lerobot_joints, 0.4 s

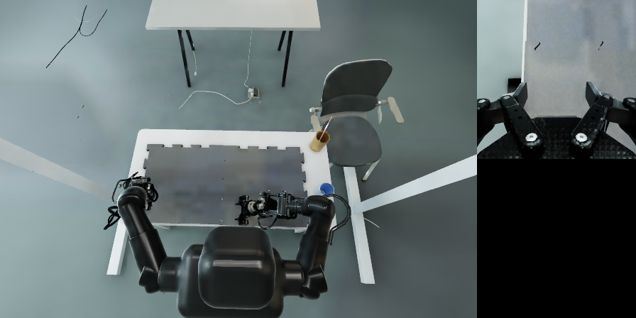R joints 72 -17 -17 89 63 -24 -10, 264 1 88, 0 50 -87, 100 0 0, 75. L joints -87 29 77 -64 -63 -1 24, 317 478 63, -1 22 -98, 100 2 0, 55. Camera 72 -31 1303, 38 3 -93, 3 -100 -1
{"right_j1.pos": 72.0, "right_j2.pos": -16.9, "right_j3.pos": -17.1, "right_j4.pos": 89.5, "right_j5.pos": 62.6, "right_j6.pos": -23.7, "right_j7.pos": -10.3, "right_grip.pos": 85, "left_j1.pos": -86.8, "left_j2.pos": 28.9, "left_j3.pos": 77.0, "left_j4.pos": -64.4, "left_j5.pos": -63.1, "left_j6.pos": -1.0, "left_j7.pos": 23.8, "left_grip.pos": 63}

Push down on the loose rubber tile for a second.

{"right_j1.pos": 73.4, "right_j2.pos": -26.1, "right_j3.pos": -19.6, "right_j4.pos": 93.2, "right_j5.pos": 59.3, "right_j6.pos": -19.4, "right_j7.pos": -14.2, "right_grip.pos": 87, "left_j1.pos": -90.6, "left_j2.pos": 25.3, "left_j3.pos": 74.2, "left_j4.pos": -71.1, "left_j5.pos": -66.2, "left_j6.pos": 4.4, "left_j7.pos": 22.2, "left_grip.pos": 51}
